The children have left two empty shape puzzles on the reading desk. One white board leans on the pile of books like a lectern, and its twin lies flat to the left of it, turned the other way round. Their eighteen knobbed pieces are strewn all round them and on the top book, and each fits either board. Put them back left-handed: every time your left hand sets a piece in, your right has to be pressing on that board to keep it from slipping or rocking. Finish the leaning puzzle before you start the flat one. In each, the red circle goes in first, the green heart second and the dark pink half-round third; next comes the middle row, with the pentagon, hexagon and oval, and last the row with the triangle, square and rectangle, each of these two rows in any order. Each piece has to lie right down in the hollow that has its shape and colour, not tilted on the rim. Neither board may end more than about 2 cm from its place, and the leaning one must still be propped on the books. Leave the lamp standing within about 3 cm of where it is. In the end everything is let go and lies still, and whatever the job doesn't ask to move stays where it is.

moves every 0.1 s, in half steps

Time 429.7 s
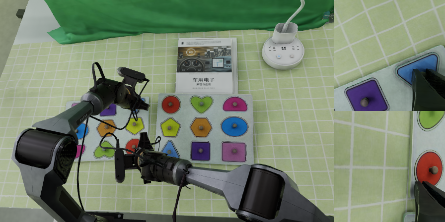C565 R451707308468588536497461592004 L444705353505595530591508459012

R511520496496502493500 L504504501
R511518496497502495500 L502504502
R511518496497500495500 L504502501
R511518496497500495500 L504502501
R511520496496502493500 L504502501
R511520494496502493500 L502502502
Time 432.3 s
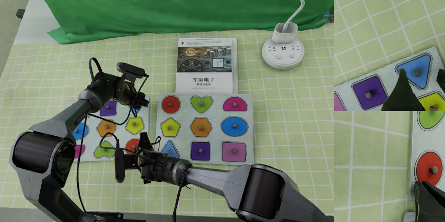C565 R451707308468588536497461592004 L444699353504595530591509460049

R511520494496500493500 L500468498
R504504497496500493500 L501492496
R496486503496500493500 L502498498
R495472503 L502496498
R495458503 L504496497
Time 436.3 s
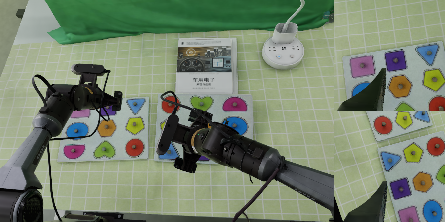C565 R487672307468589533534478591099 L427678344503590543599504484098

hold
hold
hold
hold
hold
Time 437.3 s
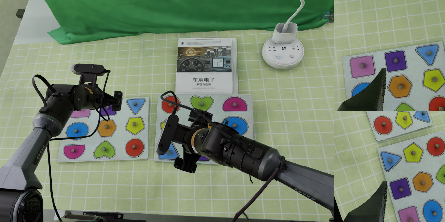C565 R487672307468589533534478591099 L427678344503590543599504484098

done
